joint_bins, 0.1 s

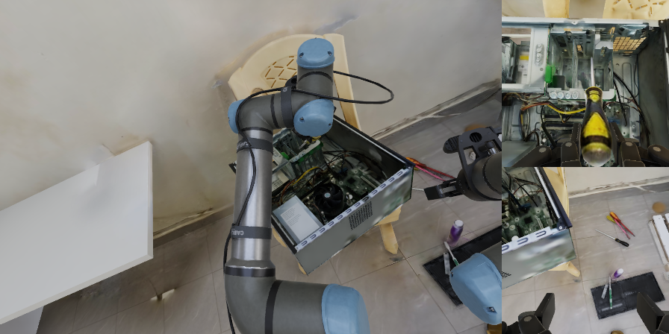R joints -72 -53 -111 -78 83 14, 371 -283 693, 50 1 -86, 4 -100 1, 88. L joints -105 -110 -48 -101 102 -42, 620 -13 741, 26 15 -95, 47 -88 -1, 34. Camera -2 -10 1349, 66 24 -71, -5 -93 -35

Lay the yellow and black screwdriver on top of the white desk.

128 128 128 128 128 128 255 122 136 120 133 136 123 0
